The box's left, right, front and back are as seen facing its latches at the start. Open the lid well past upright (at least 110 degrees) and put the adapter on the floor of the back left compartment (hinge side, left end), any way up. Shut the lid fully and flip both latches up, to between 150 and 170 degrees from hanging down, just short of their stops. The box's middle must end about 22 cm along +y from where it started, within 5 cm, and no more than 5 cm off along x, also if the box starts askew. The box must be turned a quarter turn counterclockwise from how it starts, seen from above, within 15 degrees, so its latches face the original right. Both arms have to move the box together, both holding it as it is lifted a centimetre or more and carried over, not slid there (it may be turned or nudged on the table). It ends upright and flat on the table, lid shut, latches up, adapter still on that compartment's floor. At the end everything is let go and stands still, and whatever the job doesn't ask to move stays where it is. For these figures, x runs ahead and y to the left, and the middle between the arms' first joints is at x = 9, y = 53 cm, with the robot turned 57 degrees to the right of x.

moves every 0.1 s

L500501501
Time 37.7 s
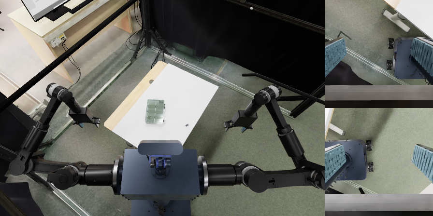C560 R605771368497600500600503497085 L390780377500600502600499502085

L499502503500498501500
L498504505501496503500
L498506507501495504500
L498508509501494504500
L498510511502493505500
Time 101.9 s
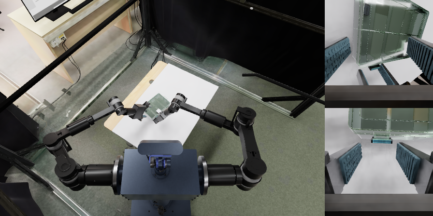C560 R491832420470591529568500573049 L474822429538580546545441567076

R503501499503500503500
R503501499503500503500
R503501499504500505500
R503501499504500505500
R503501499504500504500
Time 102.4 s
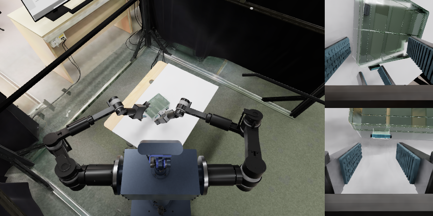C560 R492832419463586535568500573049 L474822429538580546545441567076

R503501499504500503500
R503501499503500503500
hold
R502501499502500502500
R501500498503500503500
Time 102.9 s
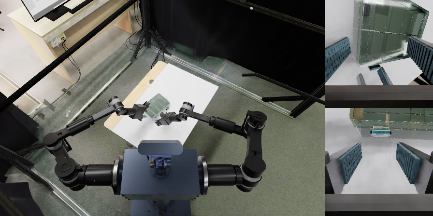C560 R493833418458582539568500573049 L474822429538580546545441567076

R502500499504500503500
R502501499504500503500
R502501499503500503500
R502501499503500503500
R502501499503500503500
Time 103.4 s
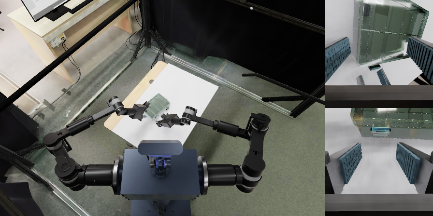C560 R494833418454577544568500573049 L474822429538580546545441567076

R502501499503500503500
hold
hold
hold
hold
R504501506500500501500
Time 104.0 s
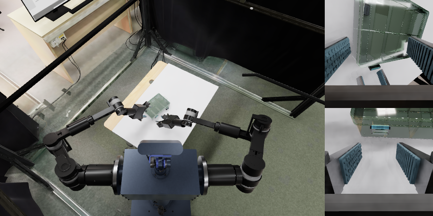C560 R494833418452575545568500573049 L474822429538580546545441567076

R515504521502501504500
R531506538505502507500
R544507547507503508500
R547505545507504507500
R535502530505503504500
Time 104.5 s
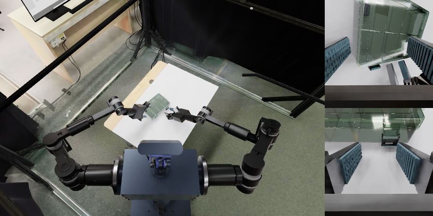C560 R512835438446564555571500570049 L474822429538580546545441567076

R516501512502502501500
R503500501
hold
hold
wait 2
R494501503503500503500 L501501498500502500500
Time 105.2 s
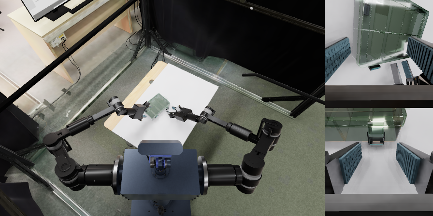C560 R514835440445562557572500569049 L474822429538580546546441566076

R489502506506499506500 L502501497499503501500
R488503506507499506500 L502501497498503502500
R489503505506499505500 L502502497498503502500
R493502502504498502475 L502500498
R498501500501500501475 L501500499
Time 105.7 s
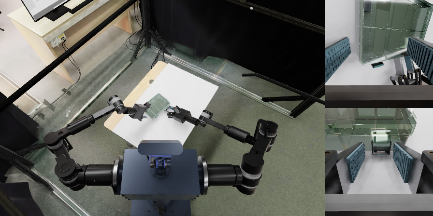C560 R509836442440552561571500570033 L475823428538582542550443565076

R500500500500500500484
hold
hold
hold
R500498499494500494500 L501501498499503501500
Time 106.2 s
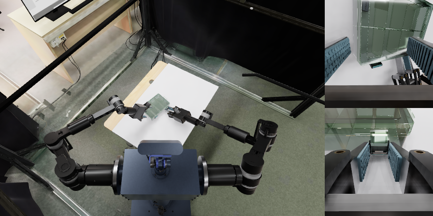C560 R509836442441554560571499571026 L475823428539582542551443565076

R501496500488500488500 L502502496498505502500
R500495500486501488500 L503502495497505502500
R500494499487500488500 L503502495497506503500
R499494499487500488500 L503502495497506503500
R498494499487500488500 L503502495497505502500
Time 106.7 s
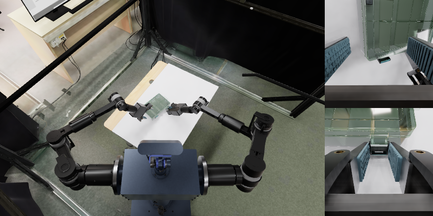C560 R511835442458579544571499570026 L476824425539586533560449562076

R497495498487499487500 L503502494497505502500
R497495498486499487500 L503502494497506503500
R496496498486500488500 L503502495497506503500
R497499499487500488500 L503502495497505503500
R496499499493500494525 L502501497499503501500
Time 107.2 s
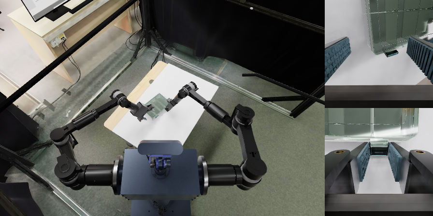C560 R511834442478595523571499570029 L478825422537590525569456558076

R494498498498500499525
R499500499500499500518
hold
hold
hold
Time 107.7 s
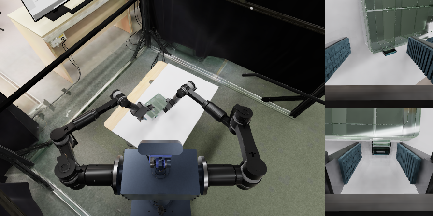C560 R510834441479595522571499571049 L478825423537589525569456557076

hold
R500501499506500506500 L501501498498502502500
R501503499511500512500 L502502496497505503500
R506504500513500513500 L503502494497506503500
R505503501513500512500 L503502494497506503500
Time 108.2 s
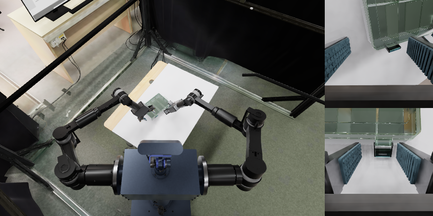C560 R509834441463585537571500571049 L478826421535592518575461553076

R503503501513500512500 L503502495497506502500
R503504501513501513500 L503502495497505502500
R503504500513500513500 L503502494497505503500
R502503500513500512500 L504502494498506503500
R501504500513500512500 L503501497499503501500
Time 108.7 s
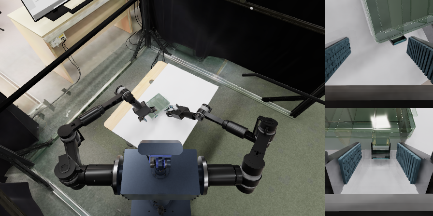C560 R509835442445562556571500570049 L480827418532594511582466547076

R500505499513499512500
R501504499508499507474
R501502498502499500474
R500500499500500500484
hold
